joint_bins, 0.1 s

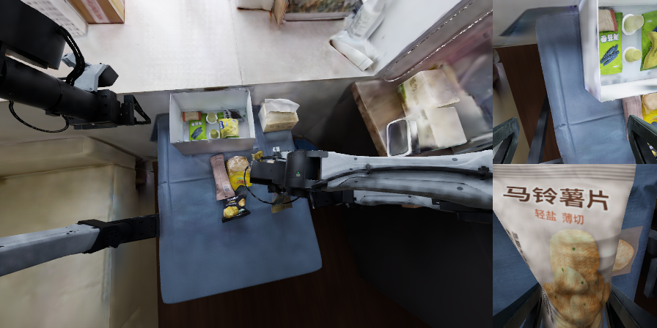R joints 72 95 63 -67 1 79, 78 -164 76, -4 -14 -99, -11 -98 14, 56. L joints -24 93 92 -77 5 -18, 298 254 216, 16 -17 -97, -12 -98 15, 97. Camera 67 -6 569, 20 -9 -98, -16 -99 6

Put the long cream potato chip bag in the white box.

128 126 135 120 128 128 140 128 128 128 128 128 128 255
